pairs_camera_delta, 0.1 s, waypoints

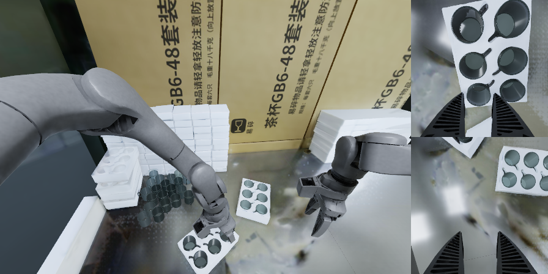R 389 312 606, 1 83 55, 22 -54 81, 74. L 87 393 682, 24 72 65, -52 -47 72, 62. Base. Camera 778, 0 -84 -55

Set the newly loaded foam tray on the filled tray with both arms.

R: position x=+0 y=+0 z=+0 rotation rx=-0.5 ry=+0.4 rz=+0.0 grip=-1 | L: position x=+0 y=+0 z=+0 rotation rx=+0.1 ry=+0.6 rz=+0.3 grip=+1 | base forward=+0 left=+0 turn_left=+0.0
